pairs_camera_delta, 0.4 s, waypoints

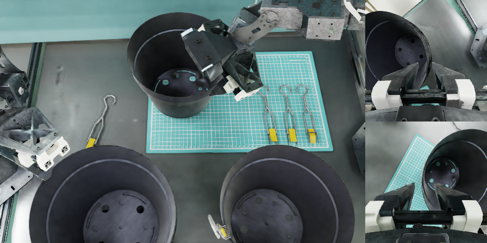R 52 -79 674, -40 43 81, -50 -84 20, 38. L -230 74 539, 5 74 67, -84 -33 43, 27. Camera 767, -2 -45 -89

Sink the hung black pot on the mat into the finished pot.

R: position x=-1 y=+5 z=+6 rotation rx=+0.0 ry=+0.1 rz=+0.1 grip=+1 | L: position x=+0 y=+2 z=+1 rotation rx=+0.0 ry=-0.5 rz=+0.4 grip=+1
